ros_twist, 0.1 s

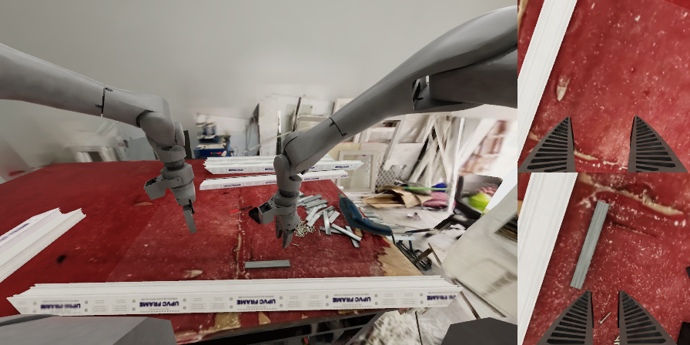R 265 -63 75, 0 -1 -100, 93 37 0, 38. L 297 290 152, 0 0 -100, 91 41 0, 91. Base. Camera -104 26 595, 87 1 -49, 1 -100 0

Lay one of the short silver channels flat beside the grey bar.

right_twist: {linear: {x: 0.031, y: -0.050, z: 0.012}, angular: {x: 0.03, y: 0.02, z: 0.16}}
right_gripper: {position: 0.040}
left_twist: {linear: {x: 0.000, y: 0.000, z: 0.000}, angular: {x: 0.00, y: 0.00, z: 0.00}}
left_gripper: {position: 0.092}
cmd_vel: {linear: {x: 0.000, y: 0.000}, angular: {z: 0.00}}
